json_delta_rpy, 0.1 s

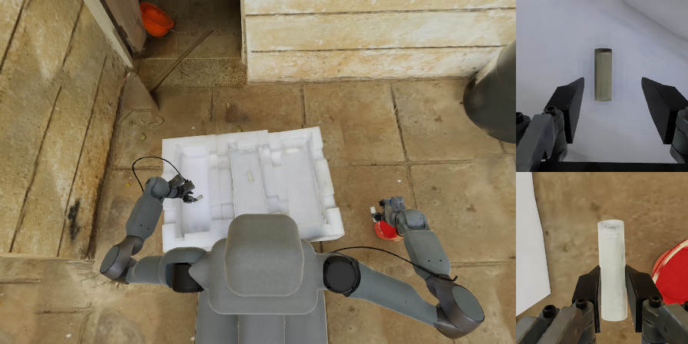R 271 -554 232, 28 6 -96, 9 -100 -4, 19. L 385 363 141, 13 -34 -93, -80 -59 10, 47. Camera -15 10 1568, 36 1 -93, 1 -100 0

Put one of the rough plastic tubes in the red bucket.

{"right": {"position": {"x": -5.9, "y": -28.2, "z": -2.5}, "rotation": {"roll": -0.2, "pitch": 0.4, "yaw": -6.7}, "grip": 0.00}, "left": {"position": {"x": -0.3, "y": -0.9, "z": -4.4}, "grip": 0.45}}
